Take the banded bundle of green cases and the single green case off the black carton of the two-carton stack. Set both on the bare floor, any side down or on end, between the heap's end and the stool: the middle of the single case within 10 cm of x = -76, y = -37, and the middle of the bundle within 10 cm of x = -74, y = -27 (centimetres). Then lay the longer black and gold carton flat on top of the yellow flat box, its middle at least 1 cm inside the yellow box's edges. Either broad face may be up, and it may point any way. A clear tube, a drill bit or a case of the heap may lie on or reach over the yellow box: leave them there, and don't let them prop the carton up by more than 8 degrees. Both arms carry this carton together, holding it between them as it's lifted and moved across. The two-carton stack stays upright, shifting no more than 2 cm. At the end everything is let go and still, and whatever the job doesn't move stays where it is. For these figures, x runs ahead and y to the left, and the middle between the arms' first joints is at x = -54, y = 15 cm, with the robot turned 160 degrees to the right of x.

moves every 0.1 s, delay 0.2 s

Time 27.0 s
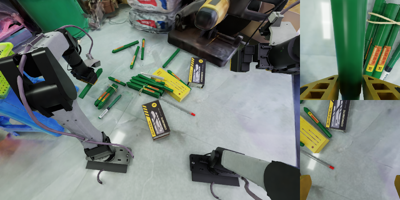C561 R576579326502588548600502492094 L416629353502600497593497464024

L482533509501511501500
L489532505500510501500
L495526496497507500500
L497525494497505500500
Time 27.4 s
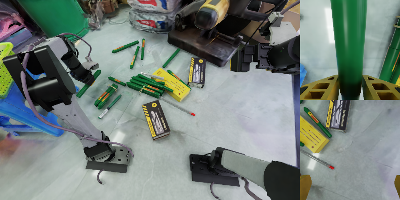C561 R576579326502588548600502492094 L409638359501600501589500455024

L498523495498504500500
L498523495498504500500
L498523493497503500500
L498520494497503500500
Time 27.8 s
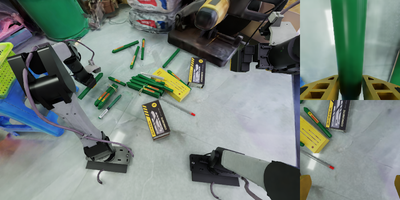C561 R576579326502588548600502492094 L408643359501600501587500451024

L498517494497502500500
L498516494498502500500
L498516494
L498517494497502500500
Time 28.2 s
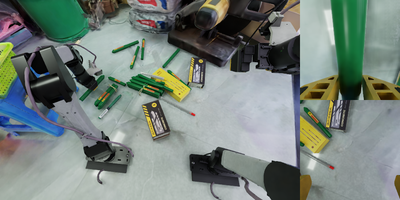C561 R576579326502588548600502492094 L408648359501600500586499448024

L498514494497501500500
L498512494
L498509495
L498508495
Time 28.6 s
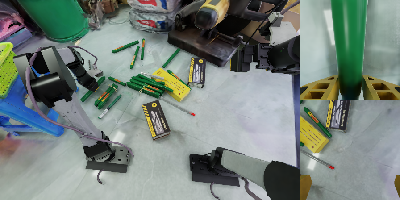C561 R576579326502588548600502492094 L408651358501600499585499447024

L498507495
L498507495
L498506495
L498505496
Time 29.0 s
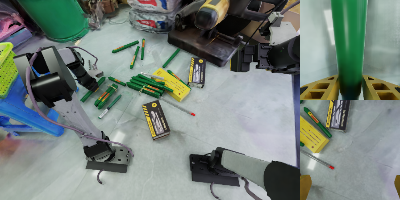C561 R576579326502588548600502492094 L408651358501600499585499447024

L499502498
hold
hold
hold
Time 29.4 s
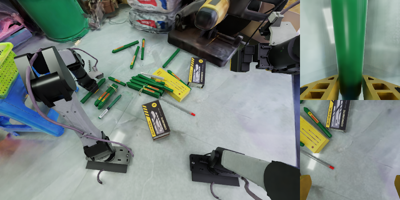C561 R576579326502588548600502492094 L408653357501600498585498447024

R501507506498505503500 L500500500500500500519
R501513513496510506500 L500500500500500500519
R502519518494515509500 L500485500500500500511
R502521519494517509500 L500470500
R502515513496514507500 L499467503
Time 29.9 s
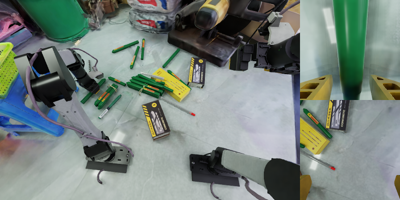C561 R576580328501589546599505488094 L408653357501600497585498447041

R501514511496513506500 L495455512507502502500
R502514511495513506500 L496446511508503501500
R502516513495513507500 L496439511509504501500
R502516514495513507500 L499437513511505501500
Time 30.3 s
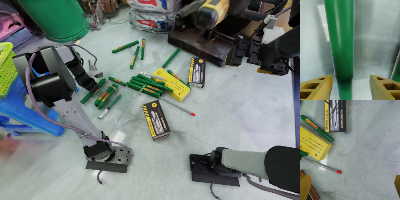C561 R576585332500591542596511475094 L409647355503600492584493447041

R502513514496513506500 L504438512511506500500
R501513514496513507500 L508439511510507499500
R501508512498510505500 L508453511510505499500
R501507513499511505500 L518458513512507498500
